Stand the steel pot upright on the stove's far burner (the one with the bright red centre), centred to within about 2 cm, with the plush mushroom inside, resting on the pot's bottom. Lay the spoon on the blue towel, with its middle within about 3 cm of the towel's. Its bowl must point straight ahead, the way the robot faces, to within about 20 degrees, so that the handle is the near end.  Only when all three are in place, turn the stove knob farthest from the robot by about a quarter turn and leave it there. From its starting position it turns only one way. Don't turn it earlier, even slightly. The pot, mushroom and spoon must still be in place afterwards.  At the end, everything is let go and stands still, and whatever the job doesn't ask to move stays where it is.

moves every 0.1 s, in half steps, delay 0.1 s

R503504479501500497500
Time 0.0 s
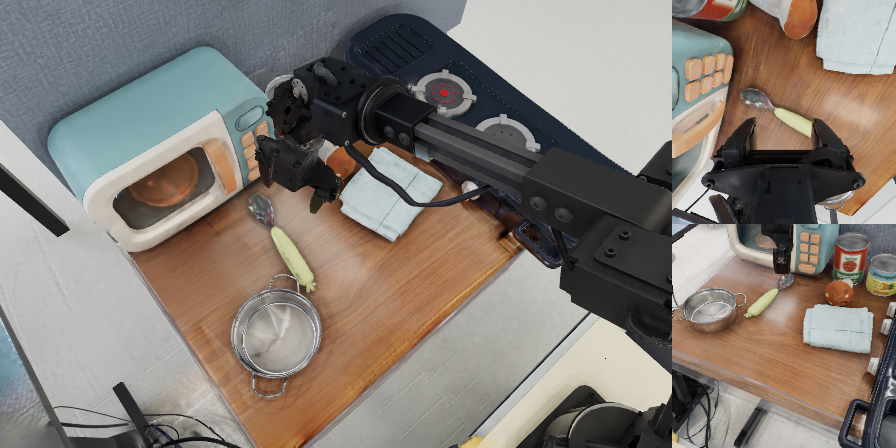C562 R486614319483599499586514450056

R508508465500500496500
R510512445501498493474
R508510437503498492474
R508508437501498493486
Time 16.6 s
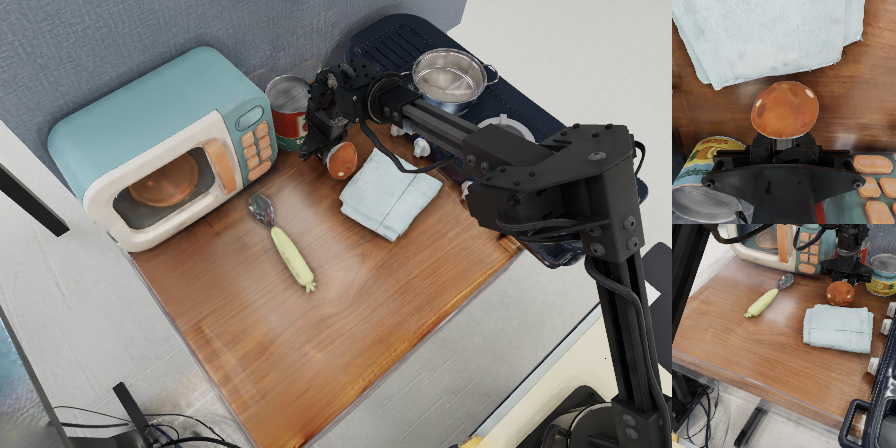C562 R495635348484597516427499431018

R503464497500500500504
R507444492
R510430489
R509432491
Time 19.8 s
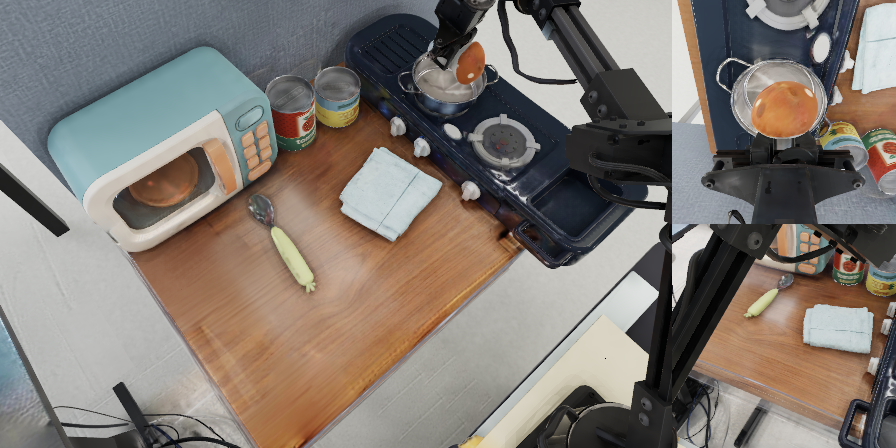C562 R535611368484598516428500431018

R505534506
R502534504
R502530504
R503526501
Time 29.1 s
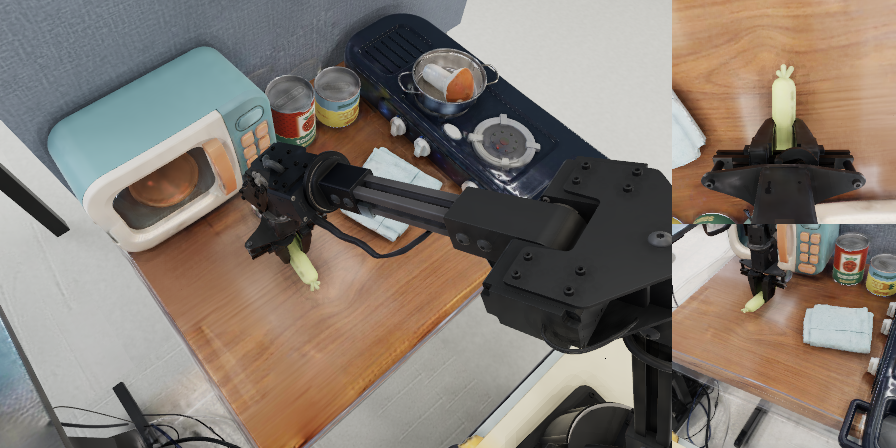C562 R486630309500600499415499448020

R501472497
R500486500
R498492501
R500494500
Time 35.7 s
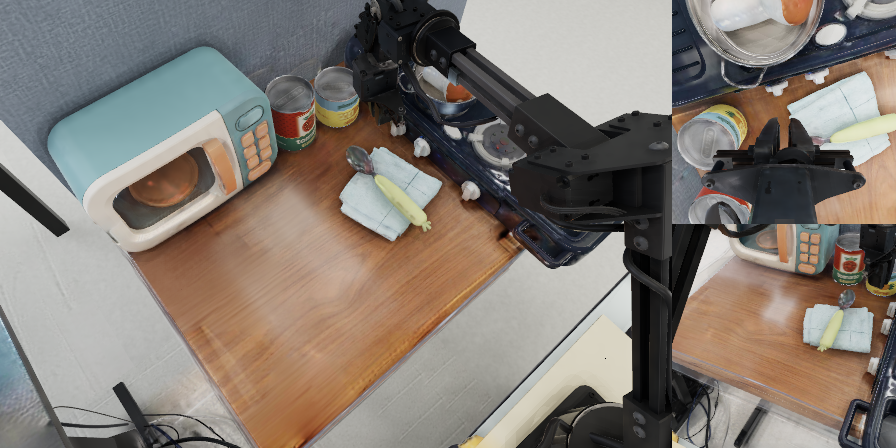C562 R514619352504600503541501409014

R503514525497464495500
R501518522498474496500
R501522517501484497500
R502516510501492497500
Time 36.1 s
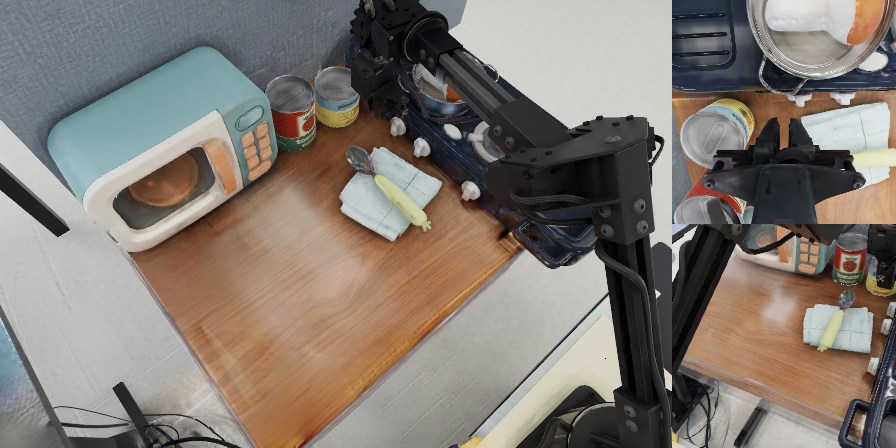C562 R513623356506600504560499420014

R503514507
R501512506
R503510505
R502512504
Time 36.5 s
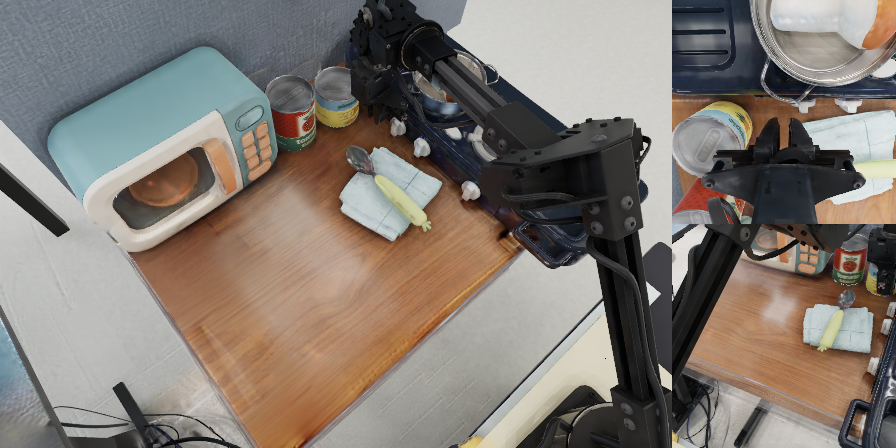C562 R513626357506600503562499421014

R502512504
R503514503
R503508503
R503502503
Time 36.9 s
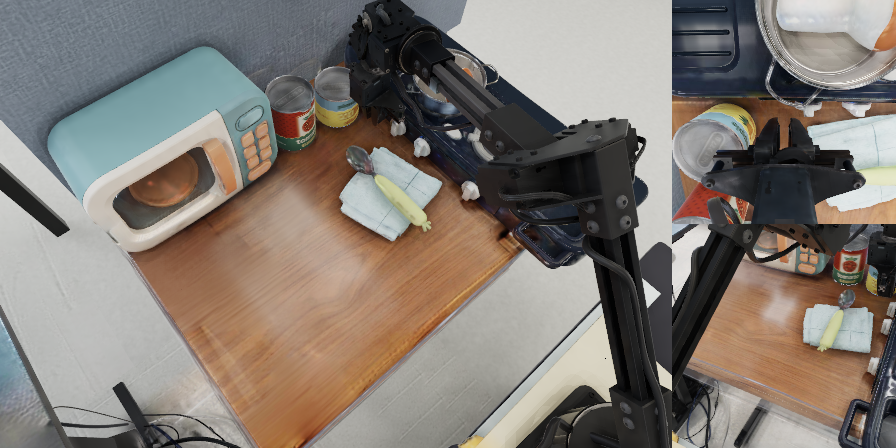C562 R513628358505600505562501422014

hold
hold
R503498503
hold
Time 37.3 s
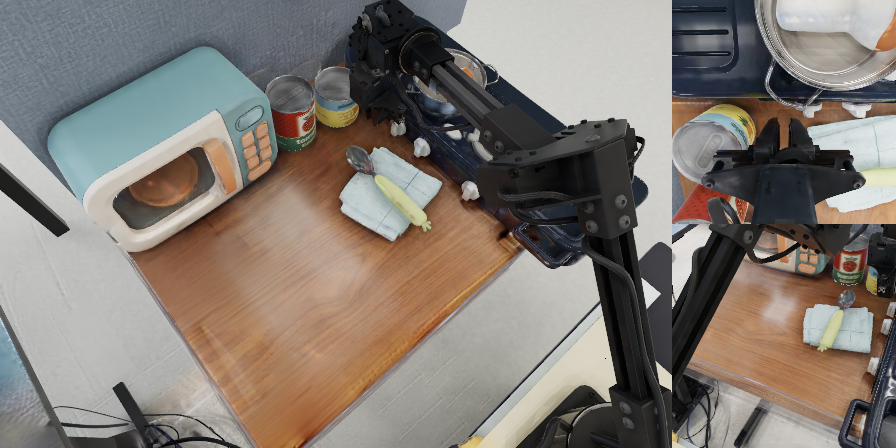C562 R513628358506600505562500422014

hold
hold
hold
R507500506
R509500511
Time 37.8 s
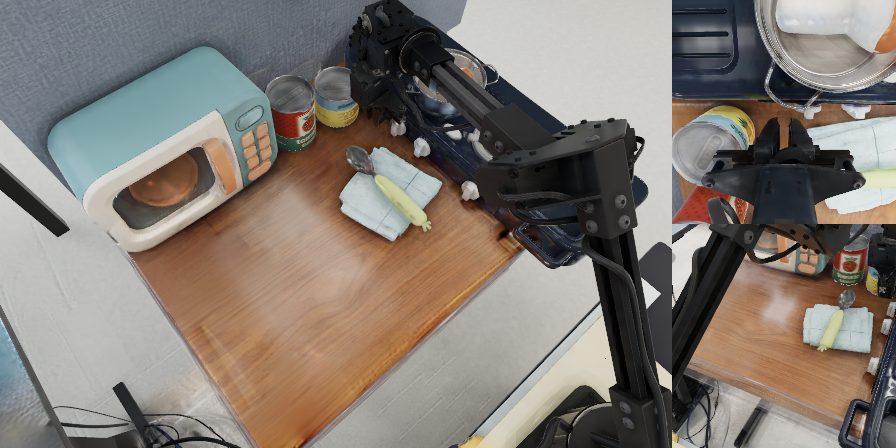C562 R513628358506600505562500422014

R515496504
R514488496
R511486491
R514492487
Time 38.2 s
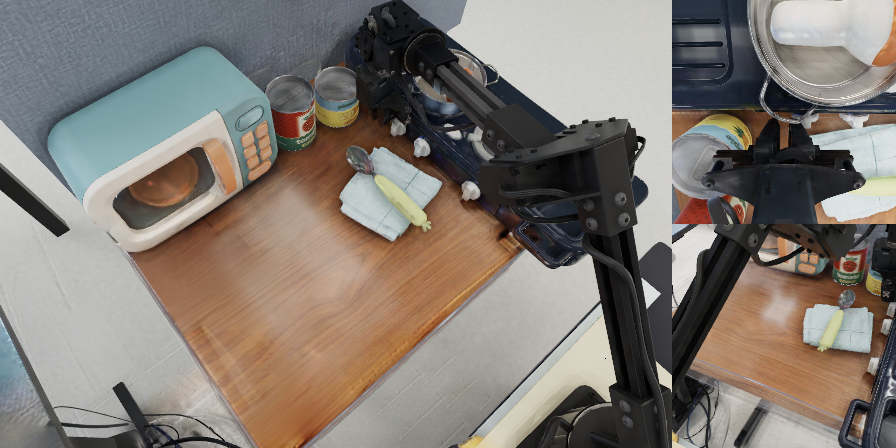C562 R515629358507600504562499421014

R512494492
R512498492
R514500491
R514500491
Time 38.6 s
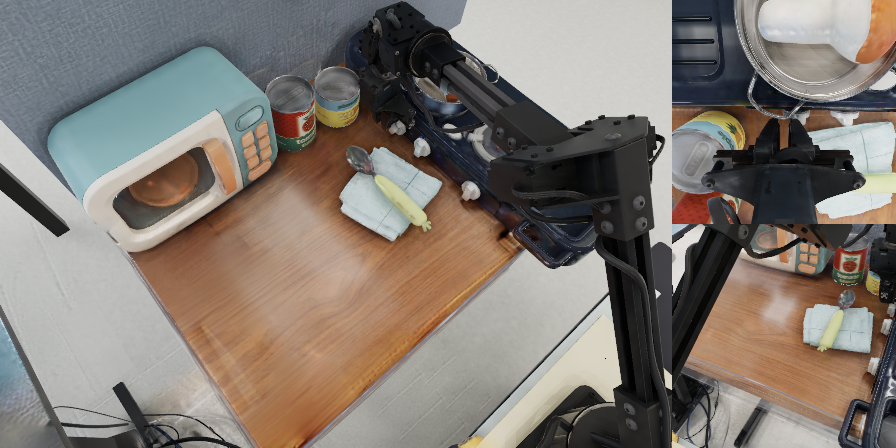C562 R516628356506600504562499422014

R512504492
R513506494
R512504497
R508502498
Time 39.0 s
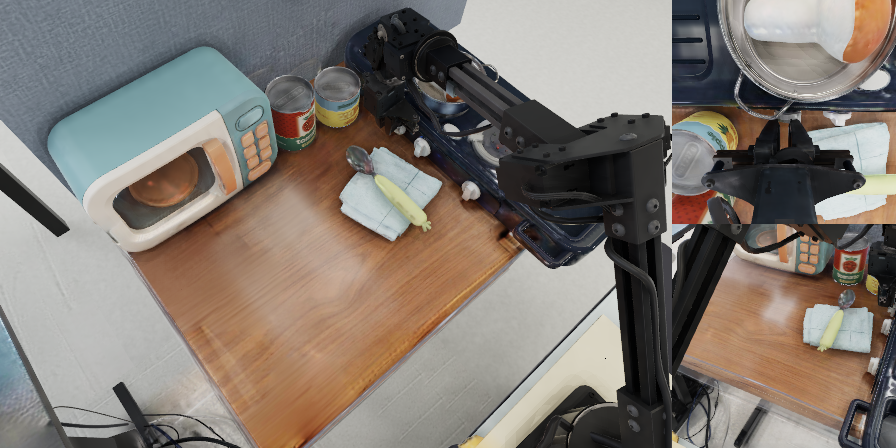C562 R517629355506600505562499422014

R507500501
R506500499
R507498501
R507498501
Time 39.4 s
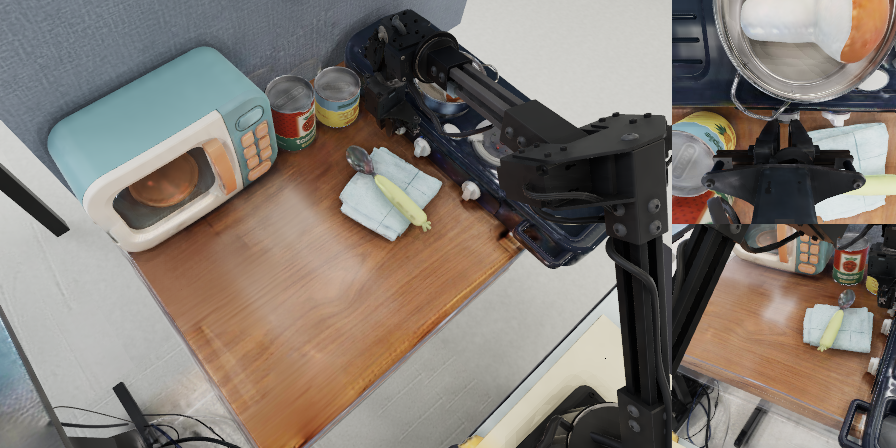C562 R518629355507600504562499422014

R505500502
R505500502
hold
R503498501
hold
R502502499
R504508498
R502506499
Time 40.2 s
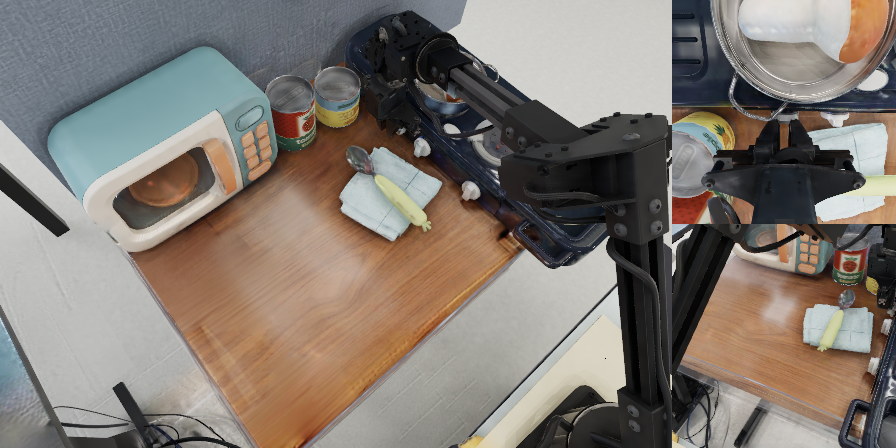C562 R518630354507600504563499422014

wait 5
R500480500
R497462497
R485450476
R469436457
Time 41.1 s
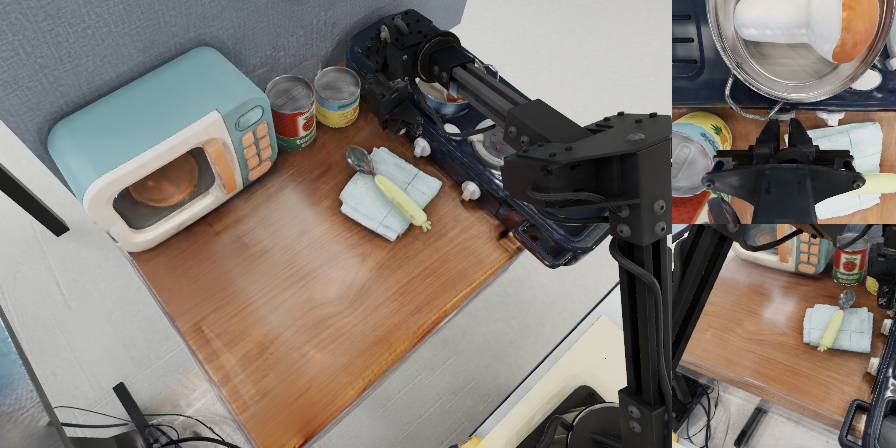C562 R519628354507600504562498422014

R451444441499498503500
R439462435497494503500
R432472430497492503500
R430478429495494504531
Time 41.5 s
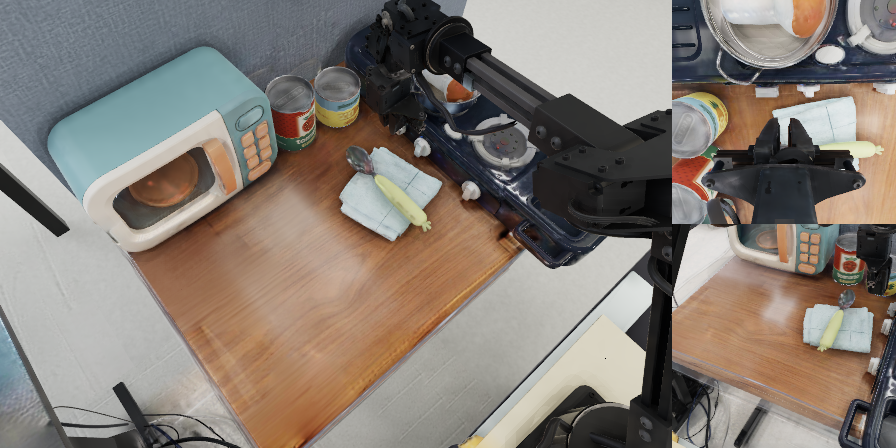C562 R516619346507600504560499420014

R432482428496494506531
R432486428495494509518
R434486429494494507500
R439486440497494508500
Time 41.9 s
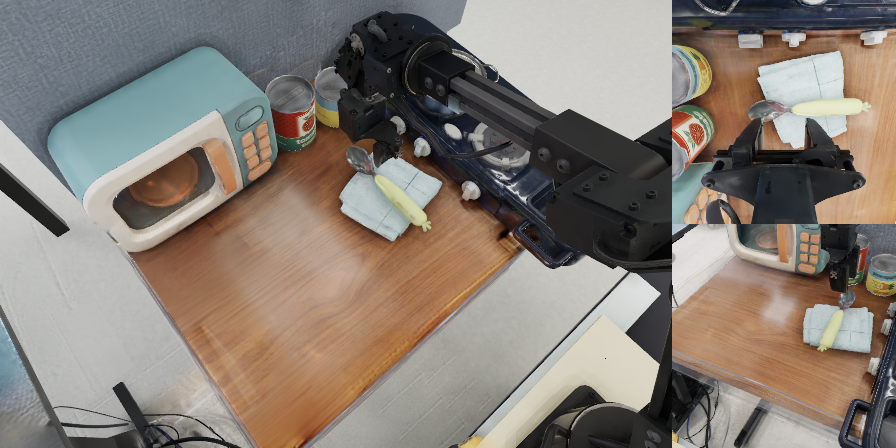C562 R509617336506600501561497421043

R446488445496494506500
R455490455498496505500
R459492459498496505500
R464492464498496505500
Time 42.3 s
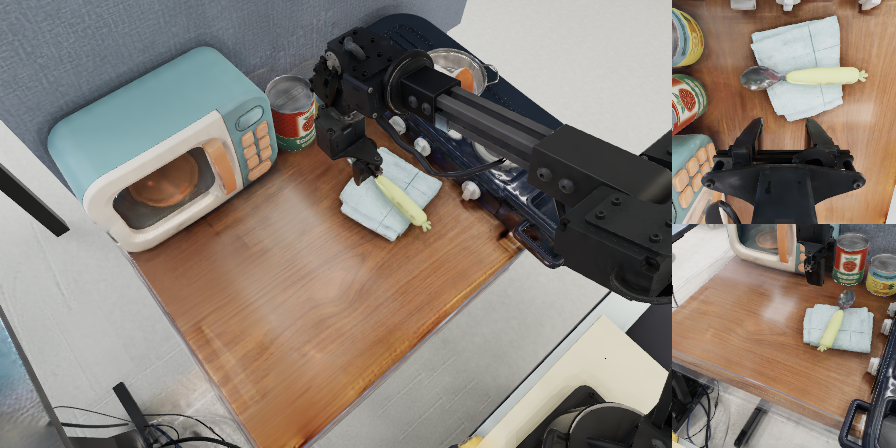C562 R503615328505600500562497421043

R468494469498496505500
R469494470498496505500
R469494470497498503500
R471494470497498503500
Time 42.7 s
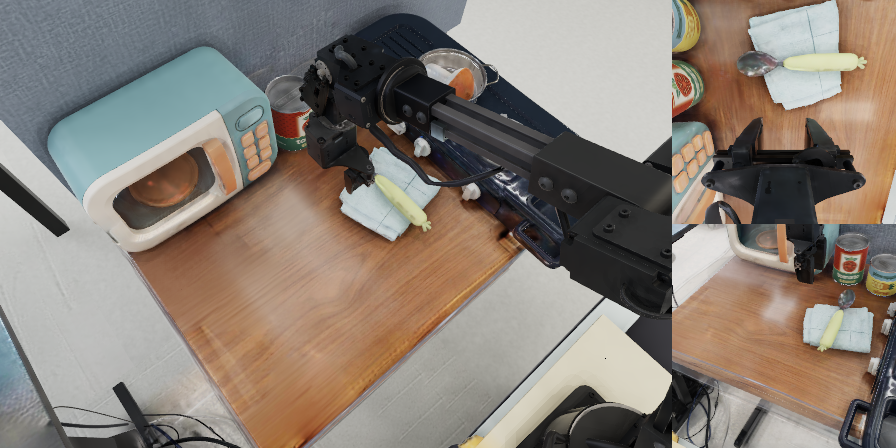C562 R500614325504600500562498422043

R471494470496496506500
R474496472495496504500
R477496480
R481496482
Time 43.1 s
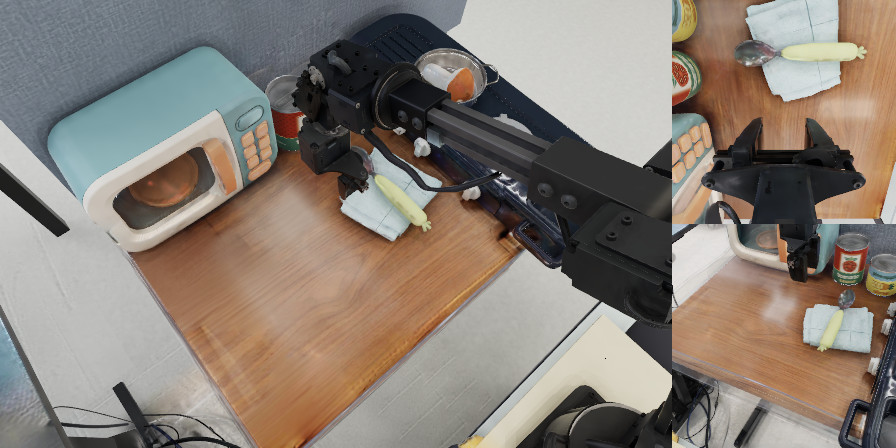C562 R499614323503600499562498422043

R481496482
R481496482
R482496484
R485498487
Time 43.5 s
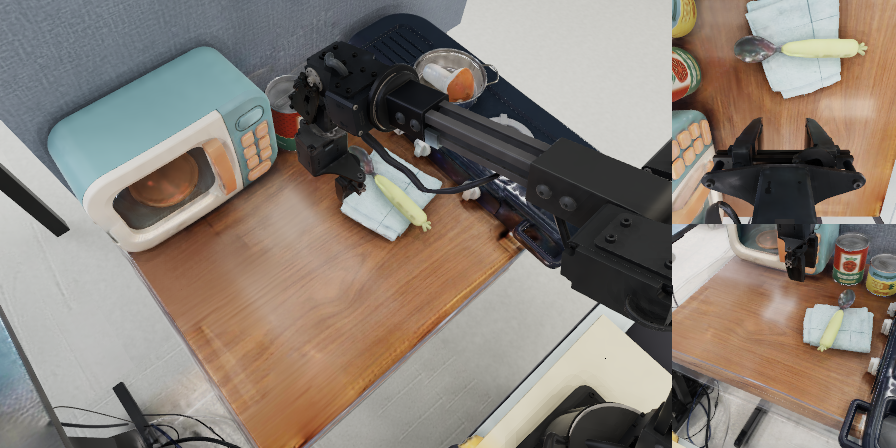C562 R498614322502600499563498422043

R490498493
R497498497
hold
hold
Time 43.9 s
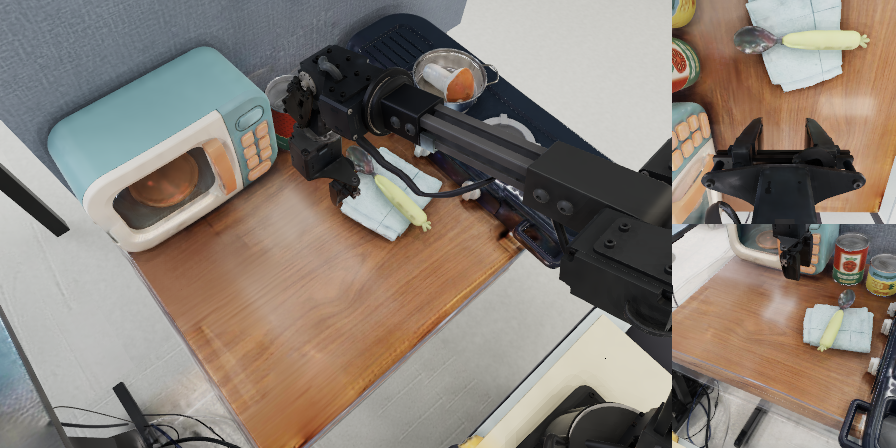C562 R496614321501600499563498423043

hold
hold
hold
hold
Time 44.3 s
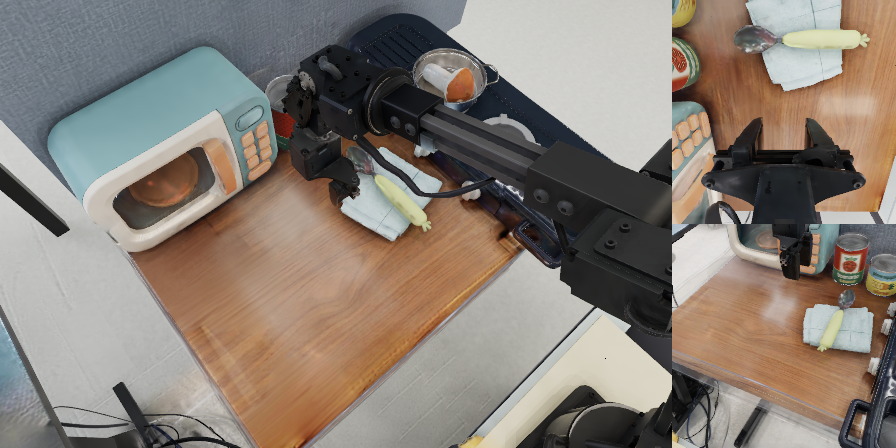C562 R496614321501600499563498423043

hold
hold
hold
hold
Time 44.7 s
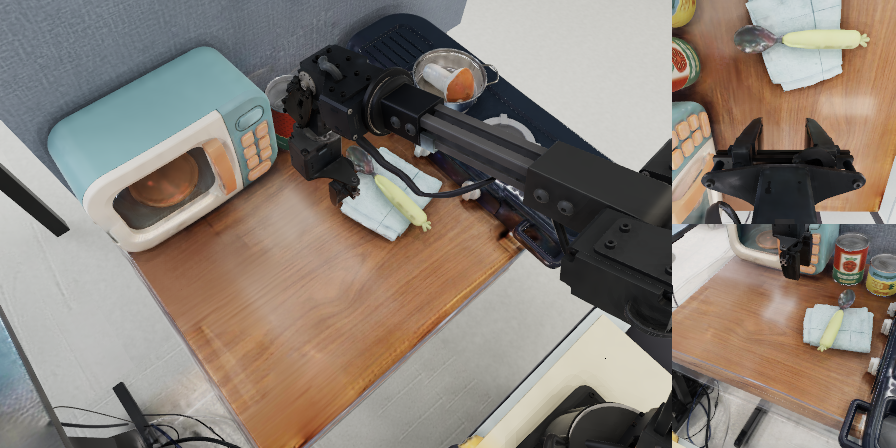C562 R496614321501600499563498423043

hold
hold
hold
hold
